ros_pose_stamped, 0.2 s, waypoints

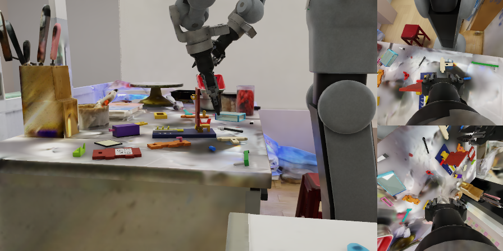R 451 -230 210, 65 18 -74, 46 68 57, 48. L 350 57 97, -25 -21 -95, -21 97 -16, 43. Camera 256 1110 236, 17 -97 -18, -99 -17 0
right_pose: {position: {x: 0.4513, y: -0.2300, z: 0.2097}, orientation: {x: 0.334, y: 0.870, z: 0.216, w: 0.292}}
right_gripper: {position: 0.0479}
left_pose: {position: {x: 0.3502, y: 0.0565, z: 0.0966}, orientation: {x: 0.092, y: -0.982, z: 0.094, w: 0.135}}
left_gripper: {position: 0.0429}

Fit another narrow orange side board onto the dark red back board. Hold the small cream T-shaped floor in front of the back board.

right_pose: {position: {x: 0.4533, y: -0.2570, z: 0.1986}, orientation: {x: 0.299, y: 0.884, z: 0.193, w: 0.304}}
right_gripper: {position: 0.0489}
left_pose: {position: {x: 0.3482, y: 0.0522, z: 0.0804}, orientation: {x: 0.108, y: -0.981, z: 0.054, w: 0.154}}
left_gripper: {position: 0.0425}
